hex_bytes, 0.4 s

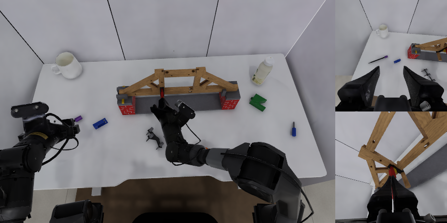R -29 676 373, -24 25 94, 61 79 -5, 0. L -322 565 240, -13 73 67, 98 1 17, 59. Camera 834, -2 90 44, 100 2 0

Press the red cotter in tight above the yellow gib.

8057FE80680B802803FFF800800800800800800666
